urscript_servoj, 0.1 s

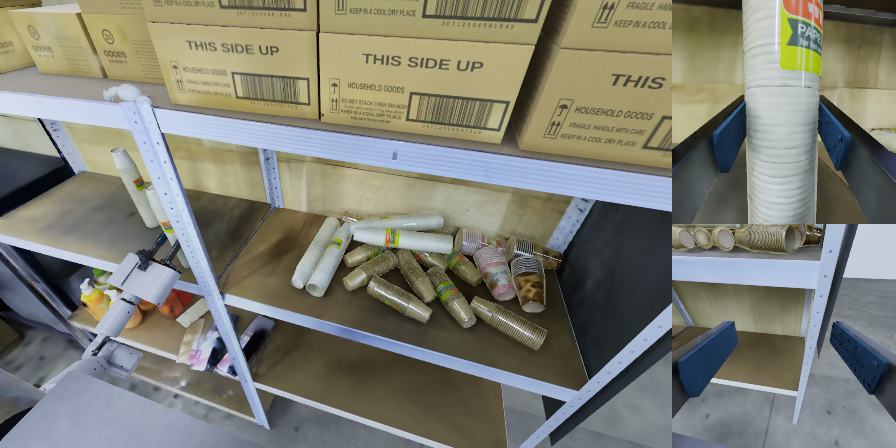R joints -138 65 83 -107 32 -20 -17, 303 -333 -29, 95 17 -27, 17 -98 0, 77. L joints -96 -76 70 -43 23 -67 -31, 542 630 124, 92 -10 37, -10 -99 0, 45. Torso joints 408. Base. Head 17 39. Camera 56 15 684, 74 24 -63, 31 -95 0
servoj([-2.4025, 1.1304, 1.4405, -1.8629, 0.5619, -0.3438, -0.2882]) # right
rq_move(47) # right
servoj([-1.6718, -1.3347, 1.2141, -0.7444, 0.3998, -1.1777, -0.5379]) # left
rq_move(133) # left
set_torso([0.408])
set_base([0.000, 0.000, 0.0000])
set_head([0.3006, 0.6799])

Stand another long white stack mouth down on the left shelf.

rq_move(48) # right
set_base([0.000, 0.000, -0.0005])
